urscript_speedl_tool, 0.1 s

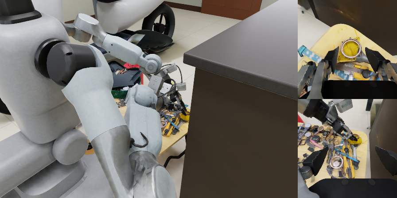R 100 595 829, 43 58 70, 84 2 -54, 92. L 181 709 929, 56 79 -26, -20 -18 -96, 56. Camera 752, 0 56 83, 100 0 0

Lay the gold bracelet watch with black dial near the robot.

speedl(in_tool([0.000, 0.000, 0.000, 0.00, 0.00, 0.00]), a=5) # right
rq_move(0) # right
speedl(in_tool([0.014, -0.005, -0.016, 0.00, 0.00, 0.00]), a=5) # left
rq_move(99) # left
